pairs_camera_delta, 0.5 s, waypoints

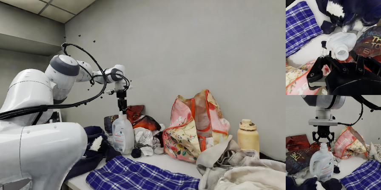R -148 133 1008, 5 100 2, -42 1 91, 75. Camera 432, -5 -100 -2

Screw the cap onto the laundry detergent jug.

position x=-1 y=-3 z=+1 rotation rx=-0.2 ry=-0.1 rz=+0.0 grip=-1
